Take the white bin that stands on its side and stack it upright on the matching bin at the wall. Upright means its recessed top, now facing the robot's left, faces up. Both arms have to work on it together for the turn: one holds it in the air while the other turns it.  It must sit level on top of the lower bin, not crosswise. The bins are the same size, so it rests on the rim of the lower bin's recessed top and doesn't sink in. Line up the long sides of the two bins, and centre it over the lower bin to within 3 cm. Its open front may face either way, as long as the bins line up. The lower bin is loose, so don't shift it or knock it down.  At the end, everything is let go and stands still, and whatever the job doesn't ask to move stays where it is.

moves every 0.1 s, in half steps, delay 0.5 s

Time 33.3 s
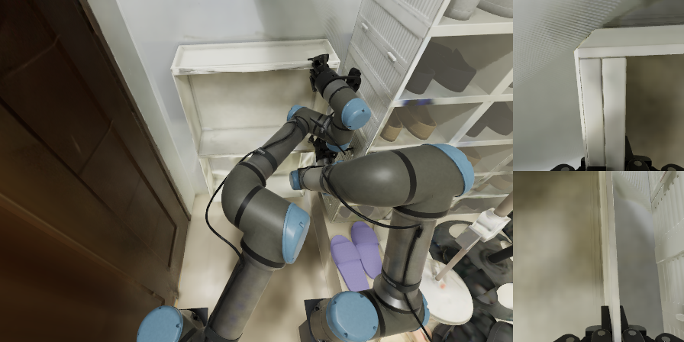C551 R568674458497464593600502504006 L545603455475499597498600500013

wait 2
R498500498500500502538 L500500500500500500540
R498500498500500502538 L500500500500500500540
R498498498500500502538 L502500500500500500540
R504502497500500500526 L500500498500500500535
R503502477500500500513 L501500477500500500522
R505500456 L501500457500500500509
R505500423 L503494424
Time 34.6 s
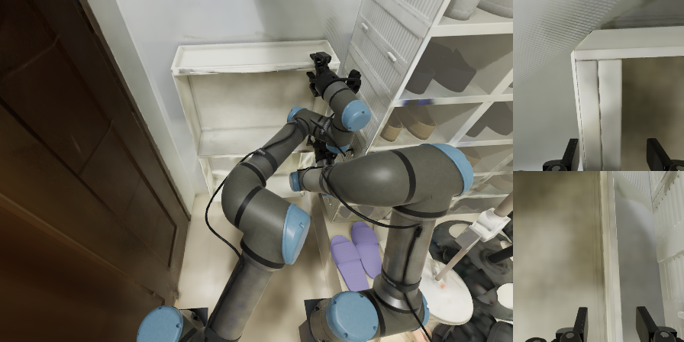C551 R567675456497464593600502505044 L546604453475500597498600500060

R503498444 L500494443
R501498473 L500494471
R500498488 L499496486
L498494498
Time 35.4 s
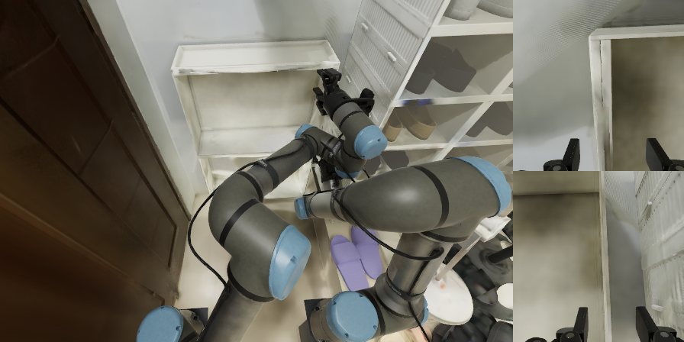C551 R569675430497464593600502505044 L547604428475499597498600500060

hold
hold
hold
hold
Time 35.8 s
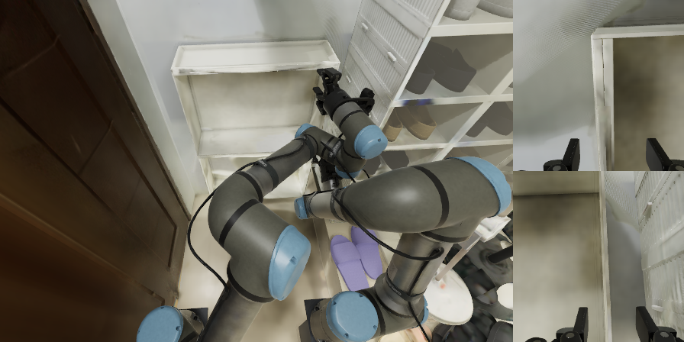C551 R569674430497463593600502505044 L547603428475499597498600500060

hold
hold
hold
hold
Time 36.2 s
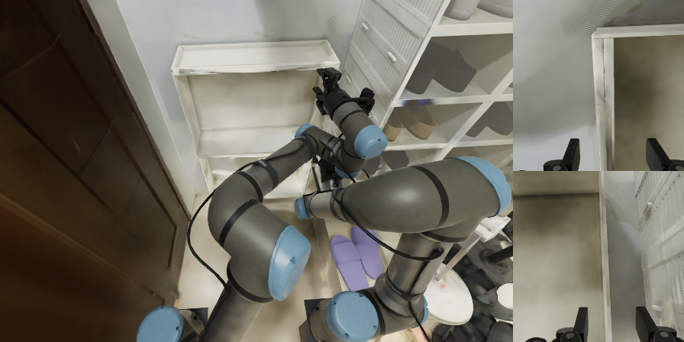C551 R569674430497463593600502504044 L547603428475499597498600500060

hold
hold
hold
hold
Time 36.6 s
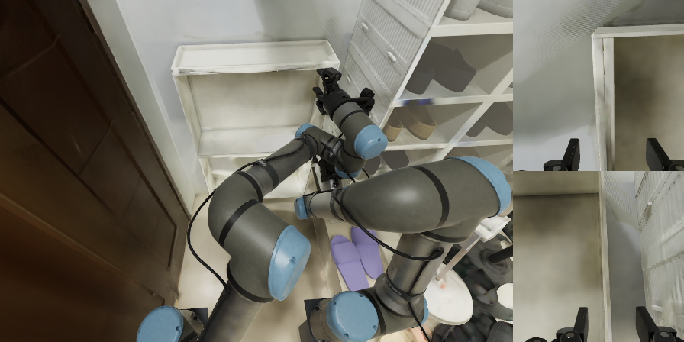C551 R569674430497463593600502504044 L547603428475499597498600500060

done
